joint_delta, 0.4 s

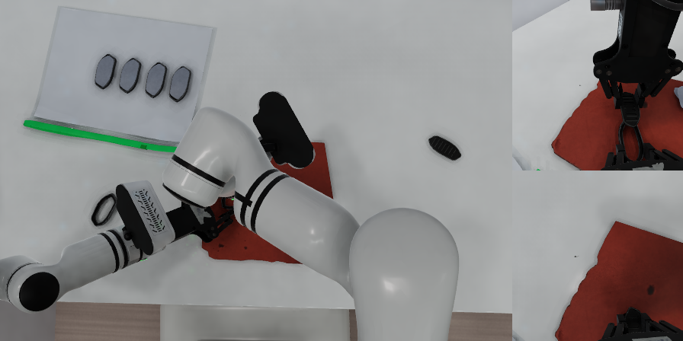R joints 71 103 -146 -62 73 70 122, 329 -72 57, 0 1 -100, -86 -50 -1, 21. L joints -57 -99 10 -81 40 25 59, 297 -21 22, 35 -59 -73, -86 -50 0, 29. Camera 282 -191 843, 9 14 -99, 3 -99 -14

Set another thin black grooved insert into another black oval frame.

R512522494500488501526495 L502499501502500498499493
